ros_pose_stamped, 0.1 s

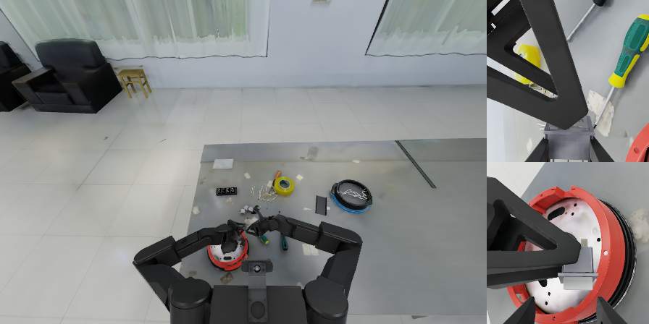R 372 19 165, 5 78 -62, 65 -50 -57, 42. L 390 55 157, 51 -70 -50, -53 20 -82, 25. Camera -91 21 1158, 69 3 -72, 2 -100 -2
right_pose: {position: {x: 0.3719, y: 0.0185, z: 0.1648}, orientation: {x: -0.849, y: -0.301, z: -0.172, w: 0.398}}
right_gripper: {position: 0.0417}
left_pose: {position: {x: 0.3899, y: 0.0552, z: 0.1572}, orientation: {x: -0.395, y: 0.771, z: -0.493, w: 0.078}}
left_gripper: {position: 0.0249}

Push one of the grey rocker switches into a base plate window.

right_pose: {position: {x: 0.3777, y: 0.0220, z: 0.1626}, orientation: {x: -0.852, y: -0.301, z: -0.171, w: 0.392}}
right_gripper: {position: 0.0420}
left_pose: {position: {x: 0.3881, y: 0.0556, z: 0.1554}, orientation: {x: -0.393, y: 0.775, z: -0.490, w: 0.075}}
left_gripper: {position: 0.0000}
